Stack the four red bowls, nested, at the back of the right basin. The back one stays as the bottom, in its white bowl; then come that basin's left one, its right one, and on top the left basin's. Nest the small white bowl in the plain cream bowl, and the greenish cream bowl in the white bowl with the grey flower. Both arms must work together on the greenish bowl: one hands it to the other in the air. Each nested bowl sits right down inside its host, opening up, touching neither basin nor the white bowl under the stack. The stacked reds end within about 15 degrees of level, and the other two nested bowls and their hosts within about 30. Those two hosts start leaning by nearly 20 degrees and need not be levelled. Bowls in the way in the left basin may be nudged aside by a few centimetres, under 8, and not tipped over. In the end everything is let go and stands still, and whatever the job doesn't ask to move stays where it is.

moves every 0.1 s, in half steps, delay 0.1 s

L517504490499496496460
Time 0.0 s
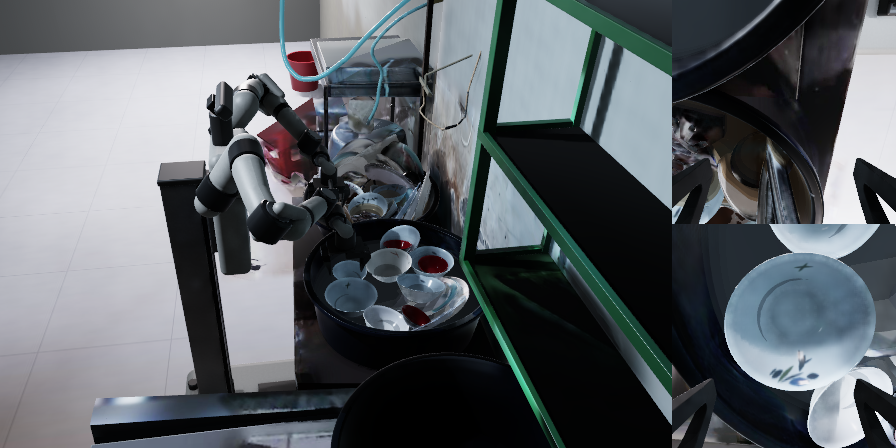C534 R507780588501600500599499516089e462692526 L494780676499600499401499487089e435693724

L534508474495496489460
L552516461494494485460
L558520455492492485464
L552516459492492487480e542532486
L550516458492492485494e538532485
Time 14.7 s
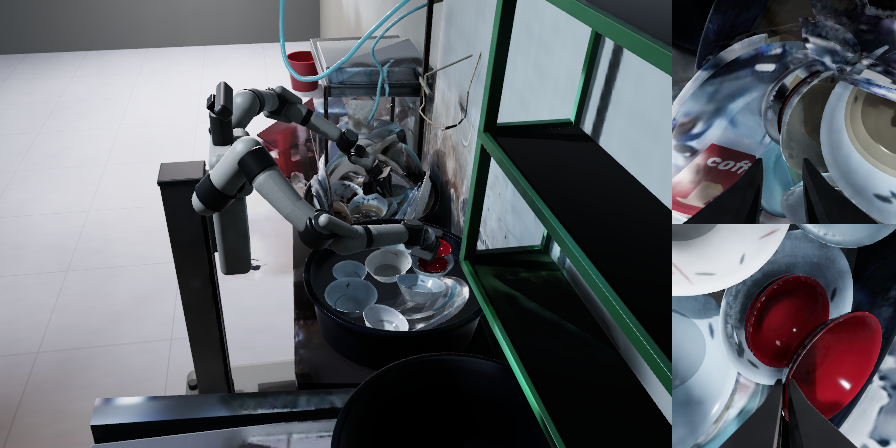C534 R574788618527585545543448573004e489718554 L549790709548587491419548534025e449703720

R498496512
R499494510
R499494510
R499494510
R499496508
R501496506
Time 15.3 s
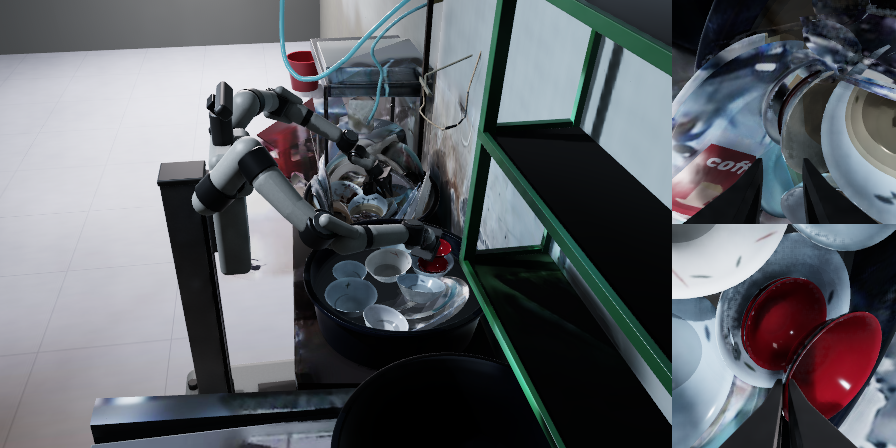C534 R574788619527585545543447573004e489718555 L549791709548587491419548534025e449703720

R501498504
hold
hold
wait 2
R500516500500498500497 L508514499
R500532500500496498497 L516526500
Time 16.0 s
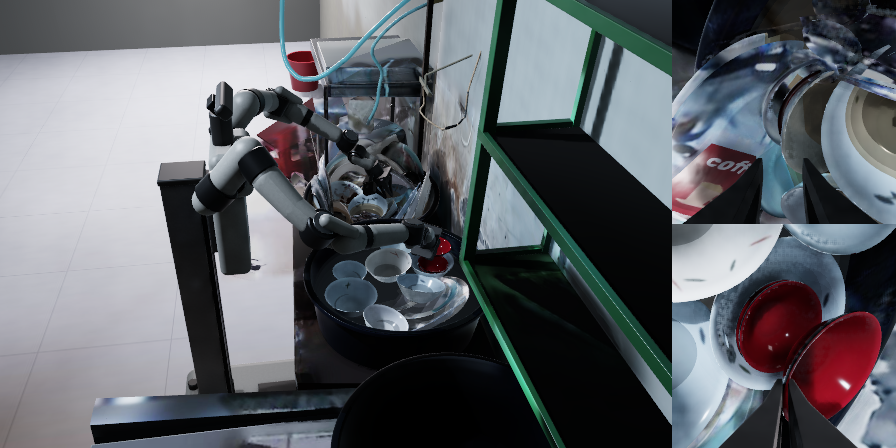C534 R574788620527585546541447574004e489718556 L549791709548587491419548534025e449703719

R498552502501492496497 L519532496
R493564505501490496497 L515532490
R495552507 L513526490
R495536509 L513522492
R497522508 L511518493
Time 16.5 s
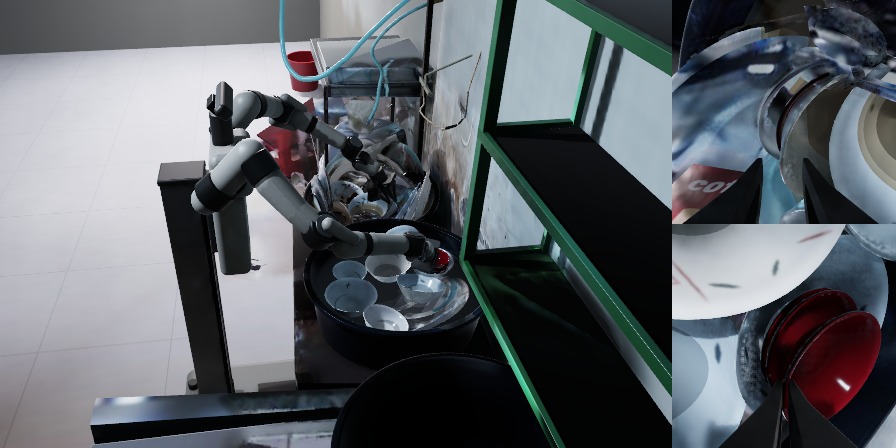C534 R574800619527584547536446576004e490723561 L553797710548587492419548533025e453709717

R501516504 L509516495
R500514502 L507512495
R497514504 L505508495
R497508504500500502514 L503504496500500500475
R498504502500500500508 L501502496500500500475
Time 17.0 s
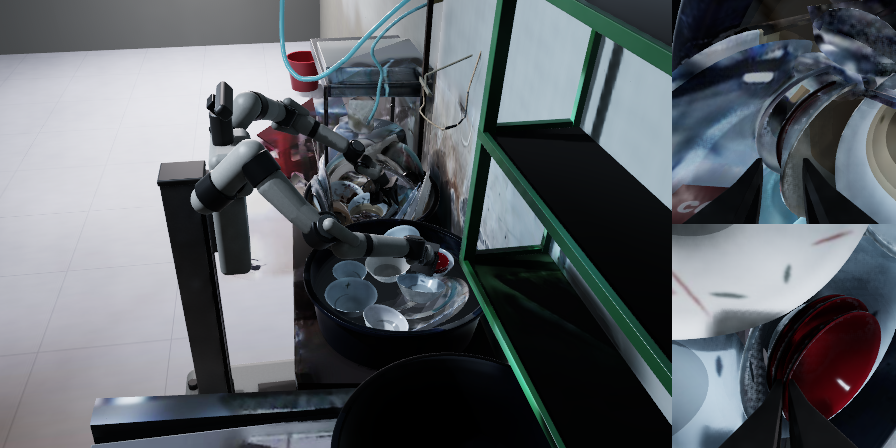C534 R575803620527584547536445576004e491725564 L555800709548587492419548533018e455711716

R498502502500500500506 L500500498500500500489
R498504498
R496504499
R498504498
R494496497 L496490499496500485498
R493490491 L488480502490500470498
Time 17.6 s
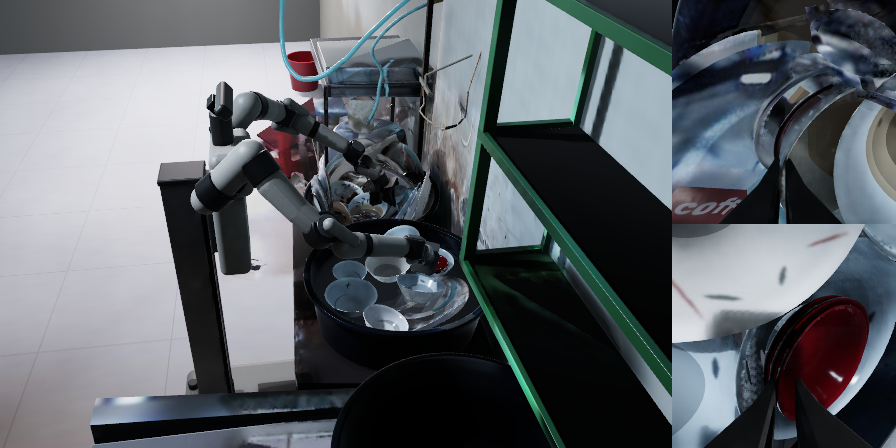C534 R574802620527584548535445576012e491725564 L555800709549587492419549533003e454711716

R494484485500500500510 L488472502487500462498
R499482480498502500510 L483476508489500464498
R494482483498504500506 L482472512489498464498
R493476489 L483472510491498464498
R489476488499504496500 L485470510490498466498
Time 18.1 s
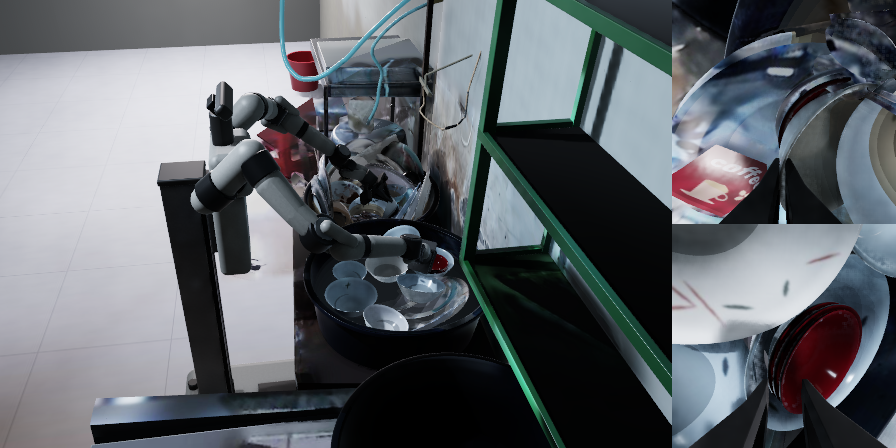C534 R571799619527583549535444575021e489723558 L551794709573566483439575527003e446711721

R488476486499506496500 L487466508490500466498
R477476491501508494500 L499464504495500479498
R473476494501510492500 L510462503499498492498
R466476499503508492500 L522456501503498506498
R466476497503510492500 L531452498506498515498e499476504
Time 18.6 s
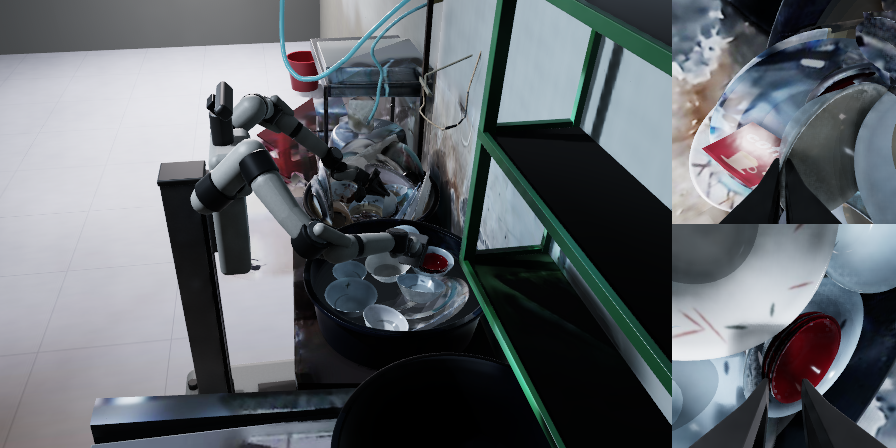C534 R565793620534581548535442573021e484720547 L549788709583552480452585523003e442710723

R466476499505512491500 L527450498509500523498e499468504
R462476501505512491500 L519454496508498529498
R460478501505512491500 L497444494502490531498
R457480502505512491500 L479432493494482527498
R474488499503508492500 L480452501496486516498
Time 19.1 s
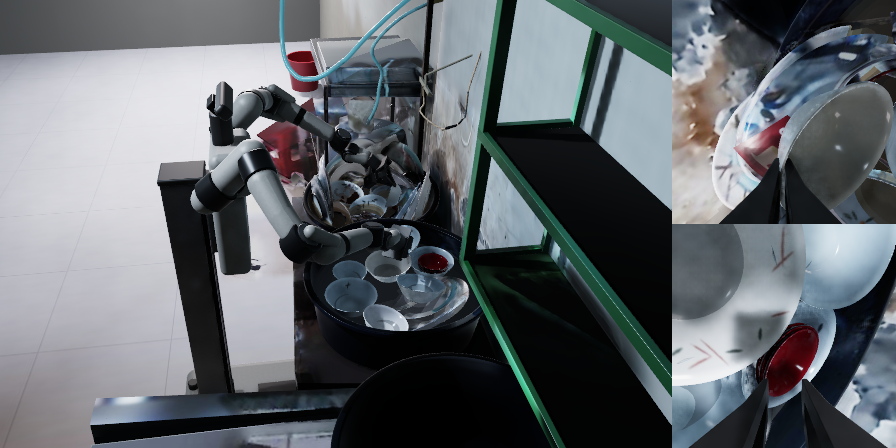C534 R555787623545575548536435567021e478716538 L553776707570570485433571523003e442702723

R472488500503508492500 L483468488498484518498
R466482499505512491500 L481476463493478525498
R453480508506510489500 L485472431490480527498
R459482505504510488500 L496470427493480523498
R476486499503508492500 L498482443494488517498
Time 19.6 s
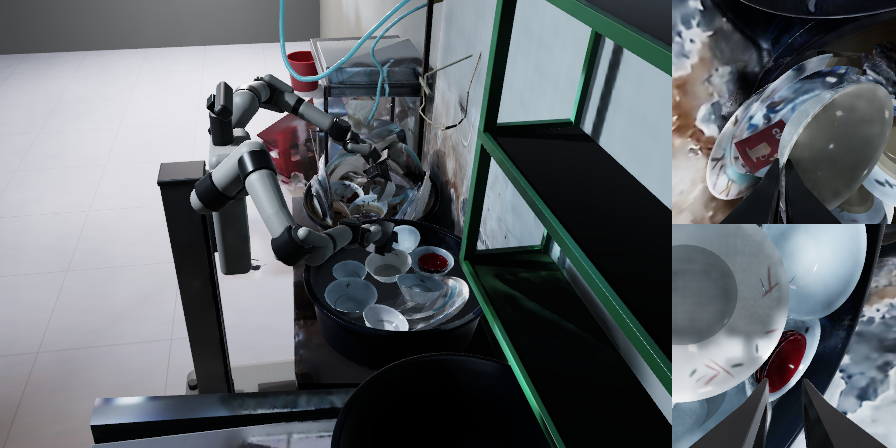C534 R546783625555569548537429560021e474714534 L549769700557582493418557506003e441694723

R478484501503508492500 L494494439491488519498
R474482501503510490500 L494496437493482523498
R469488506505508493500 L498492437494488517498
R469486504503508492500 L502492424491488519498
R465480503503510490500 L501502430492480527498
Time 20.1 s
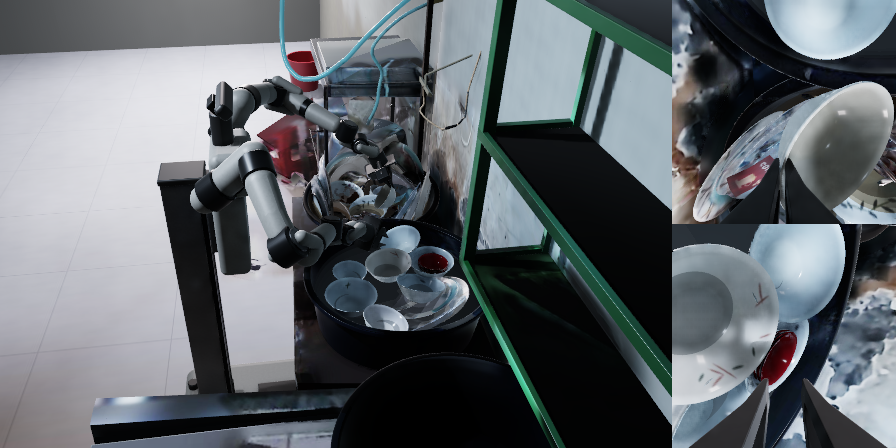C534 R539779626562563546536425555021e471715532 L549767685543590494410543492003e449695719

R473484506503506494500 L503500448494488517498
R475486505503506494500 L508498443492488515498
R471480502503508490500 L507502446493480523498
R469484508503504494500 L507500444494486517498
R486490514503506494500 L509498435492490515498
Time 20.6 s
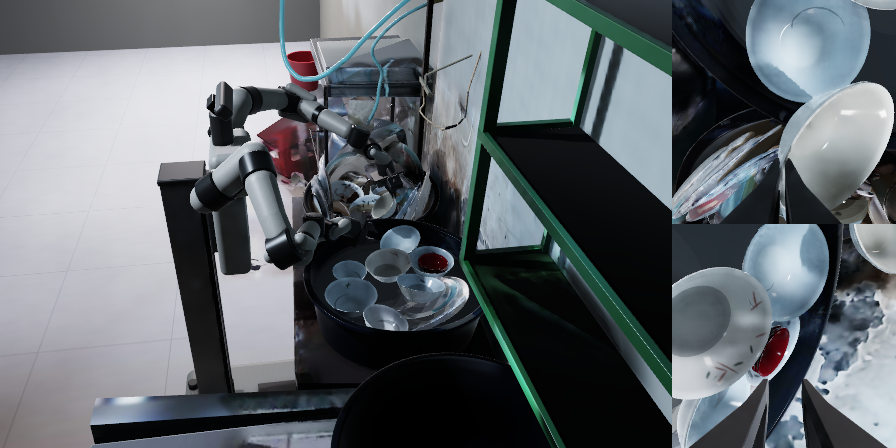C534 R530775628568558544534421551021e470716532 L549769671527596495406525477003e461698711

R495492520503508490500 L505504446493484519498
R488498529505506493500 L507504446493486519498
R494506515 L504498458494494511498
R499504510500504498500e514504516 L504498472495494509498
R501502510e516502518 L503500480497490510498
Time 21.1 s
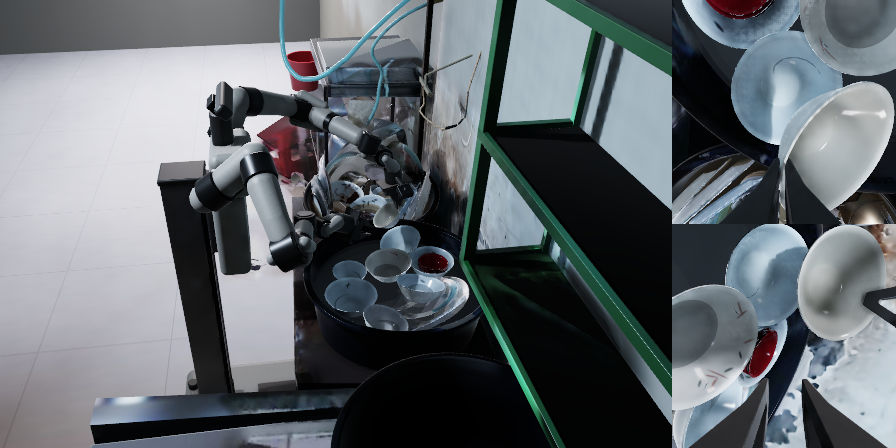C534 R528774632574552542532417546021e472720535 L551770659516598492406513468003e470700702

R502496514501504496500 L503500478497490510498
R505492511503504494500 L500498470495494509498
R499500510 L501498478497494508498
R499500506500502498500 L500498488497494506498
R499500506 L500498488497496506498
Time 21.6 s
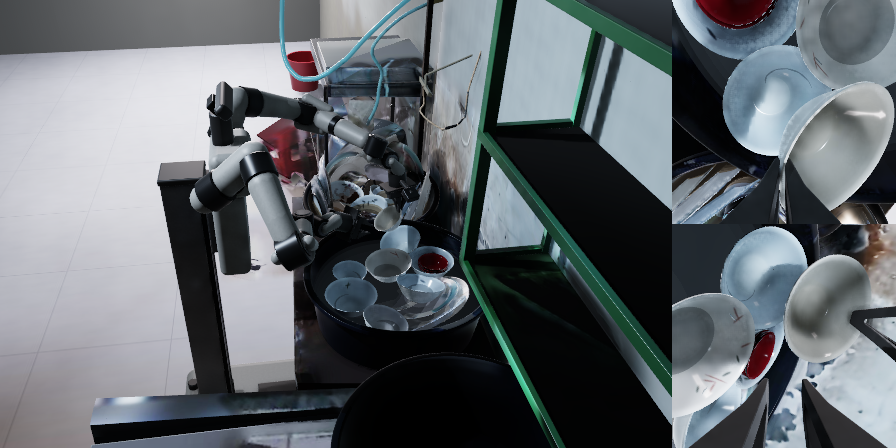C534 R528773635576550541531416545021e474722538 L552771655510599492408506462003e474701697

R501502504500502498500 L499498490497496506498
R501502504 L499500490497496506498
R499504504498504498500 L500498488497496506498
L499496492
L499496496
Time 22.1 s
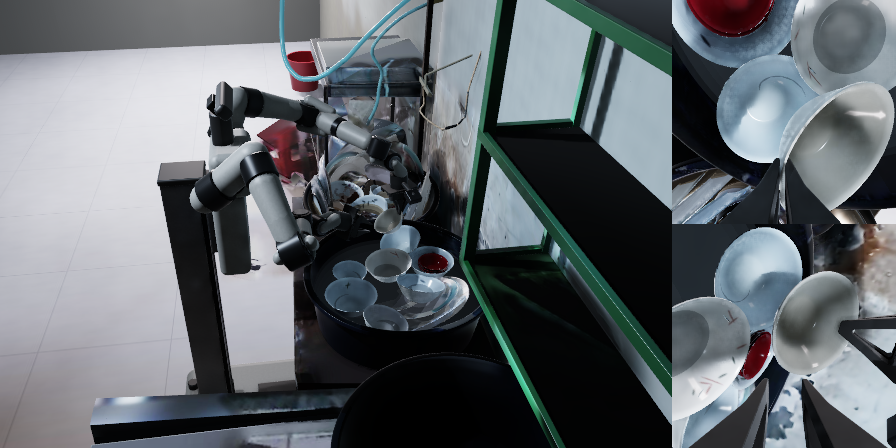C534 R527773636578549540530415544021e475723540 L552771652507599491408503460003e476702694

L498496500
L498496502
hold
hold
hold
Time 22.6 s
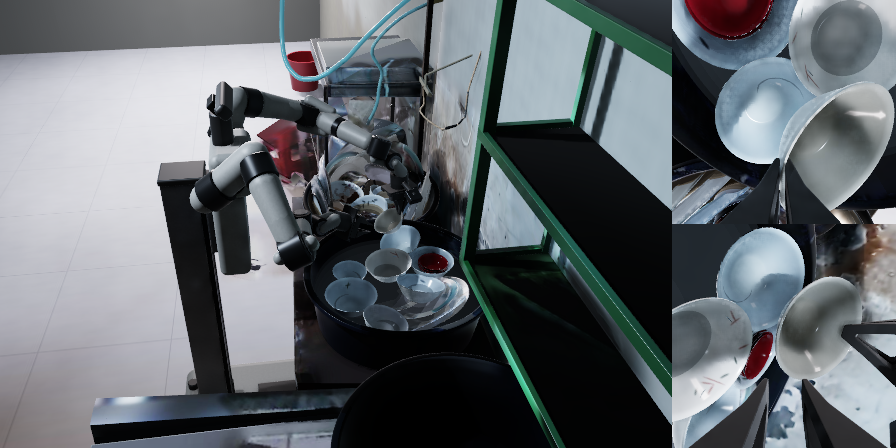C534 R527774636578549539531416544021e475724541 L552771652507599490409502459003e476701694

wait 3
R508508503
R515516508
R524524513
R524526517
R518522515
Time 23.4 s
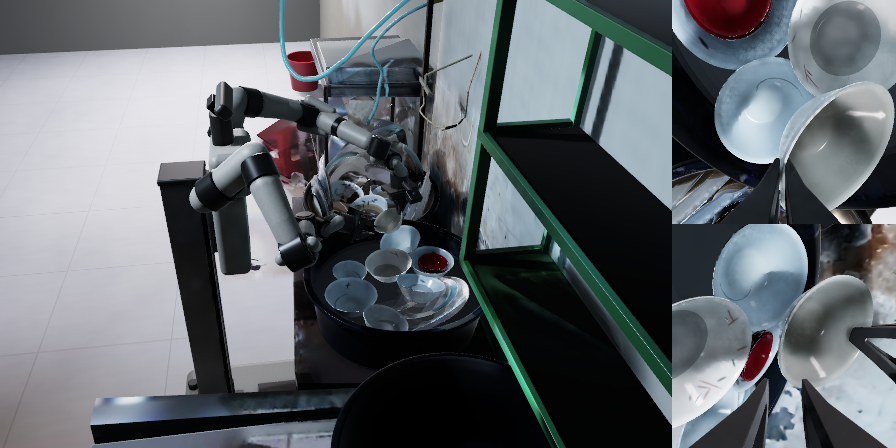C534 R532777637579549538530416545021e476726543 L552771652506599490409502459003e476701694

R514516514
R514510514
R513510512
R509506509
R507504509
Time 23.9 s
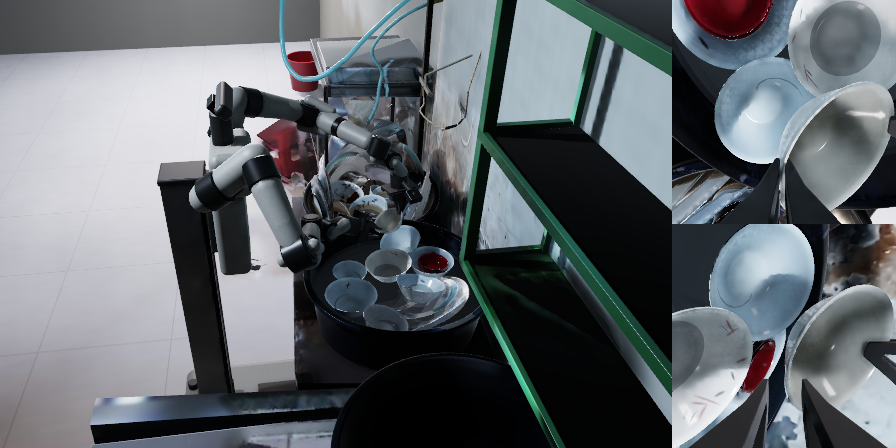C534 R536780639579549538530416545021e477729545 L552771652506599490409502459003e476701694

R507504507
R509504507
R507506507
R505504507
R505504507
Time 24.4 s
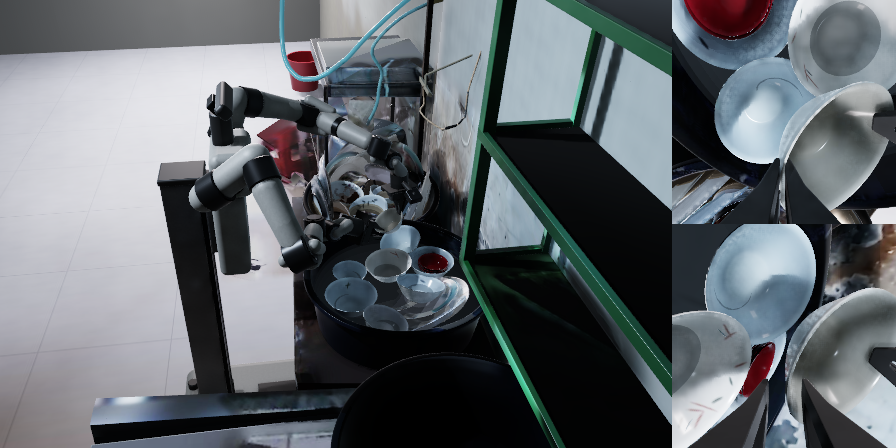C534 R538782640579549538530416545021e477730546 L552771652506599490409502459003e476701694

R503502506504498501479
R501500504504498501479
R498502502502500502491
R498504502500500502494
R498504500500500502494
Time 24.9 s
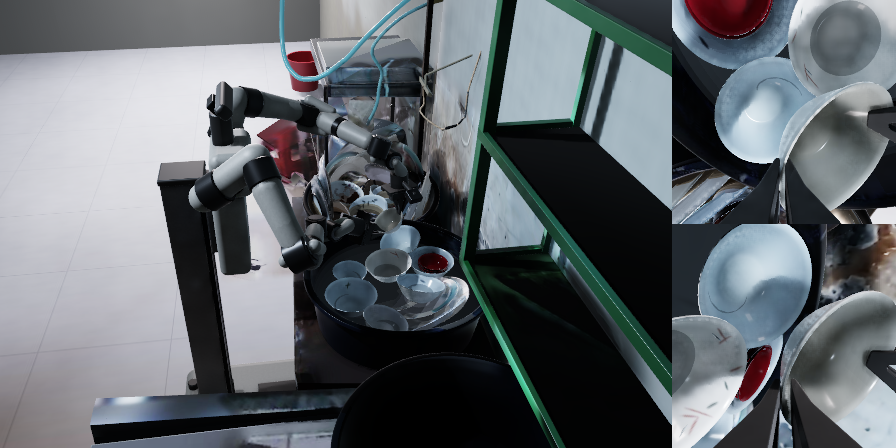C534 R539781641579548539529415544007e477731547 L552771652506599490409502459003e476701694

R498502502502500502494
hold
R498504500
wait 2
L500500500500500500515
L500500500500500500515
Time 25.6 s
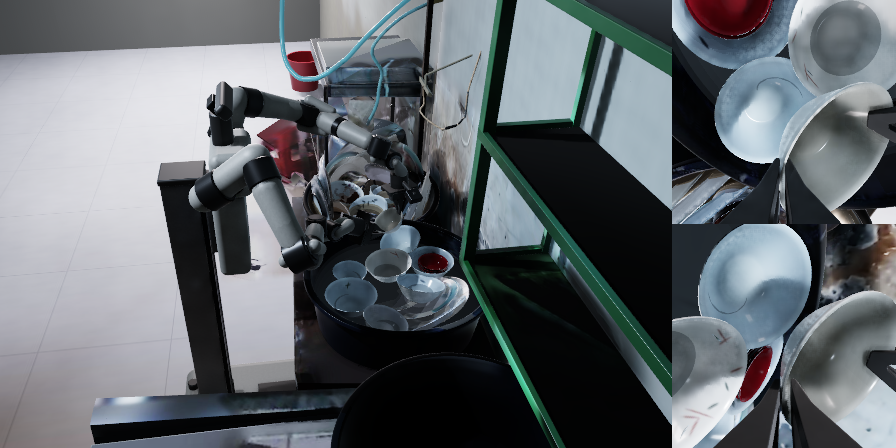C534 R538782641578548539530415544006e477731547 L552771652506599490409502459004e476701694

L500502500500500500512
R504494501499498496495
R504494501499498496495
R502496500500500498495
R502496500
L500486502
L499470504
